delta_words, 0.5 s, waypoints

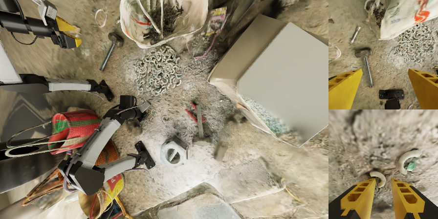R -367 570 -29, 0 100 1, 77 0 -63, 31. L -573 268 360, 38 87 31, 61 1 -79, 94. Camera 573, -37 93 -1, 93 37 0

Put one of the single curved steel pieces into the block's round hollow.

R down 4 near 3 tipnear 1 cw 1 close 11 L right 0
